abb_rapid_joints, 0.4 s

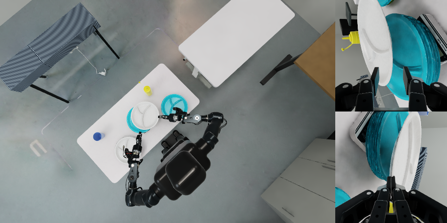R joints 10 -35 44 108 -49 -5 -19, 361 -119 167, 64 57 -51, 38 34 86, 3. L joints -11 30 -49 -106 50 -5 26, 359 106 188, 56 -63 -54, -36 40 -84, 39. Camera 261 -131 1461, 7 -6 -100, -68 -74 0
T_ROB_R: MoveAbsJ [10.4,-34.6,43.9,107.7,-48.5,-4.5,-18.8], vmax, fine, tool0;
T_ROB_R: g_MoveTo 3.2;
T_ROB_L: MoveAbsJ [-10.6,30.3,-48.9,-106.3,50.2,-5.0,25.6], vmax, fine, tool0;
T_ROB_L: g_MoveTo 39.1;

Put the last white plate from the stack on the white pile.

T_ROB_R: MoveAbsJ [12.1,-33.2,43.5,106.7,-49.0,-4.2,-19.2], vmax, fine, tool0;
T_ROB_R: g_MoveTo 0.0;
T_ROB_L: MoveAbsJ [-12.8,29.3,-46.4,-104.9,50.1,-3.4,24.8], vmax, fine, tool0;
T_ROB_L: g_MoveTo 40.1;
